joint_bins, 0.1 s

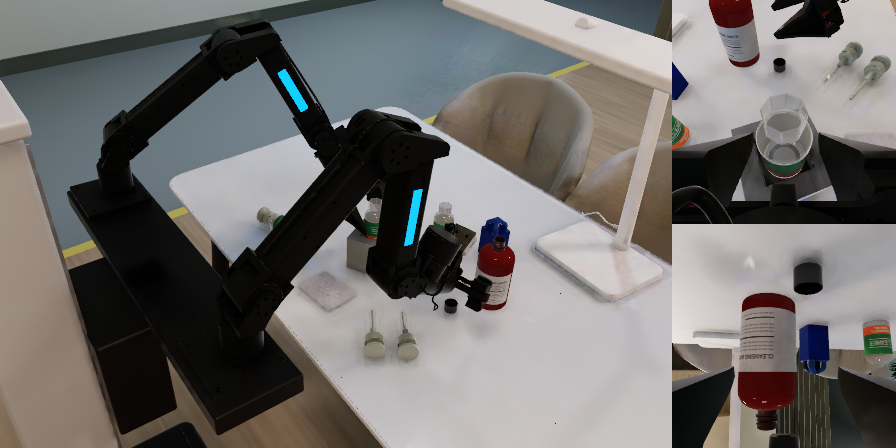R joints -3 138 45 63 -11 -9, 464 -234 95, 84 17 -51, -20 98 0, 82. L joints -16 143 83 0 47 -125, 432 -8 105, 9 -78 -62, -99 -11 -1, 57. Camera -269 -857 871, 47 67 -57, 82 -58 0

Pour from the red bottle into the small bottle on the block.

130 130 132 128 133 131 254 128 128 128 128 128 128 175
